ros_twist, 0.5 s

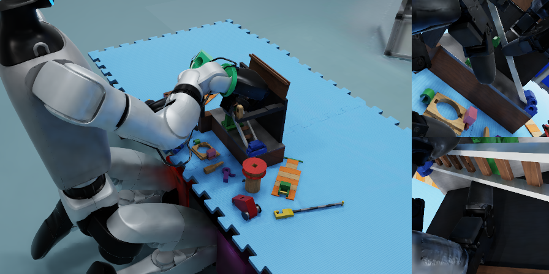R 385 -42 110, -3 7 -100, 99 11 -3, 32, tips 5 66 126, 2 107 119, -42 46 51. L 258 -21 69, 29 -84 -46, -78 6 -62, 51, tips -8 -57 130, -9 -116 125, -46 -48 60. Camera -94 -681 655, 41 67 -62, 85 -53 0

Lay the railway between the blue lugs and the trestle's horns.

right_twist: {linear: {x: -0.001, y: -0.003, z: -0.008}, angular: {x: 0.01, y: 0.01, z: -0.02}}
right_gripper: {position: 0.000}
right_thumb: {thumb_x: 0.000, thumb_y: 0.000, thumb_z: 0.000}
right_index: {index_x: 0.000, index_y: 0.000, index_z: 0.000}
right_middle: {middle_x: 0.000, middle_y: 0.000, middle_z: 0.000}
left_twist: {linear: {x: 0.000, y: 0.000, z: 0.000}, angular: {x: 0.00, y: 0.00, z: 0.00}}
left_gripper: {position: 0.057}
left_thumb: {thumb_x: 0.000, thumb_y: 0.000, thumb_z: 0.000}
left_index: {index_x: 0.000, index_y: 0.000, index_z: 0.000}
left_middle: {middle_x: 0.000, middle_y: 0.000, middle_z: 0.000}
